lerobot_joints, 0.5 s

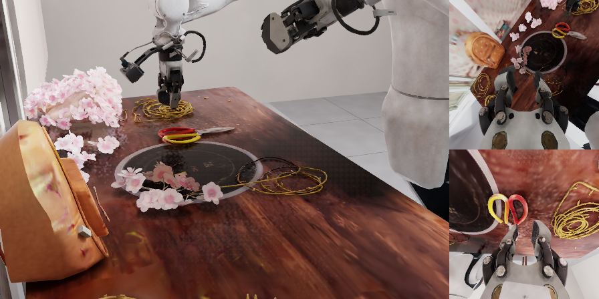R joints -42 -30 40 -82 -20 14 79, 411 -406 76, 2 2 -100, 4 -100 -2, 29. L joints 59 -53 -45 -140 61 6 -67, 352 14 297, 59 -56 -58, -79 -56 -25, 35. Camera 747 725 438, -36 -85 -38, -92 39 0
{"right_j1.pos": -42.1, "right_j2.pos": -30.0, "right_j3.pos": 39.6, "right_j4.pos": -81.9, "right_j5.pos": -20.1, "right_j6.pos": 14.3, "right_j7.pos": 79.4, "right_grip.pos": 24, "left_j1.pos": 59.2, "left_j2.pos": -52.8, "left_j3.pos": -45.0, "left_j4.pos": -139.8, "left_j5.pos": 60.8, "left_j6.pos": 6.1, "left_j7.pos": -67.4, "left_grip.pos": 29}

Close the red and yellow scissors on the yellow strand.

{"right_j1.pos": -38.5, "right_j2.pos": -27.7, "right_j3.pos": 36.3, "right_j4.pos": -83.9, "right_j5.pos": -17.5, "right_j6.pos": 15.4, "right_j7.pos": 79.7, "right_grip.pos": 25, "left_j1.pos": 59.2, "left_j2.pos": -52.8, "left_j3.pos": -45.0, "left_j4.pos": -139.8, "left_j5.pos": 60.8, "left_j6.pos": 6.1, "left_j7.pos": -67.4, "left_grip.pos": 30}
